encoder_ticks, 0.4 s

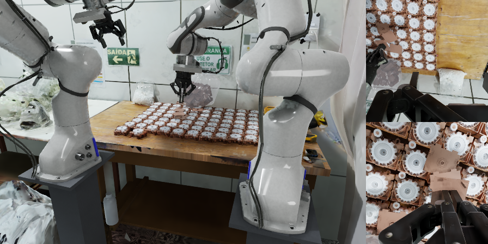R joints 20 41 24 -88 -9 121 21, 517 116 104, -16 5 -99, -35 93 11, 8. L joints 0 -56 11 -158 -2 124 5, 354 368 369, 37 -13 -92, -1 99 -14, 89. Camera -654 -278 450, 89 29 -35, 31 -95 0
2272,2518,2316,1048,1946,3427,2289,8,2053,1414,2170,247,2029,3456,2108,89

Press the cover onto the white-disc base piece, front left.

2160,2618,2357,1207,2236,3172,2435,0,1883,1742,2370,432,1761,3301,2150,89
